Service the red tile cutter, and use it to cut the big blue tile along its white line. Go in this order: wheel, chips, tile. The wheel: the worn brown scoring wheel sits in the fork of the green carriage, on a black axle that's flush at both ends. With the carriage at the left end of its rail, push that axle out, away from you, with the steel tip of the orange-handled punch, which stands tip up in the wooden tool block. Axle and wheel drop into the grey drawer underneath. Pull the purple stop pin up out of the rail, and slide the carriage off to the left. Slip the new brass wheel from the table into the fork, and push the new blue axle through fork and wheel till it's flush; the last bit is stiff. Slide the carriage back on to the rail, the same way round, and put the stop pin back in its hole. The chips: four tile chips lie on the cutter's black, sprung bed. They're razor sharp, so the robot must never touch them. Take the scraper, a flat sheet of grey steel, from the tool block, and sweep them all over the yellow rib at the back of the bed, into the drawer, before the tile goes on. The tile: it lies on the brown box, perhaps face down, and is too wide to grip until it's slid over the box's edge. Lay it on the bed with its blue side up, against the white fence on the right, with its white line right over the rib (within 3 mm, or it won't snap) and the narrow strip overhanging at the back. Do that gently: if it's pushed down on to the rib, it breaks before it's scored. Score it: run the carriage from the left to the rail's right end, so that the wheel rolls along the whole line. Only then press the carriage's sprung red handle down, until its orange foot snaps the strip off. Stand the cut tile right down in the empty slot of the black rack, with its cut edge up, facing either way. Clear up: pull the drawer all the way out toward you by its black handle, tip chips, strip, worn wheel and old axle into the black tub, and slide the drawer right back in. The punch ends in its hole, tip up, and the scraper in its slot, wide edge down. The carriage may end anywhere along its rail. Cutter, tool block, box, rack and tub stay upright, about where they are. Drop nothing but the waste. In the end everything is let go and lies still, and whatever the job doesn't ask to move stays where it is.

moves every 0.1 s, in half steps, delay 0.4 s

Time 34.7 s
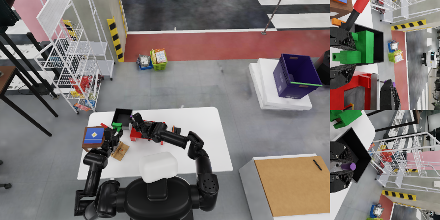C556 R433802434446542573580499560013e545762351 L412811412512547587599500486026e392790276

L499492502
L499496502
hold
hold
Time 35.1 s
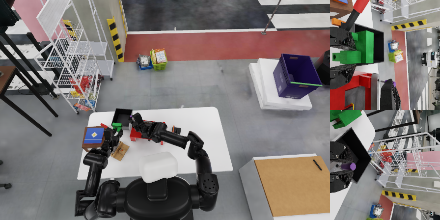C556 R433802434446542573580499560013e545762351 L412811412512547587599500486026e392791276

hold
R500506500
R500512500
R501516498498500499490
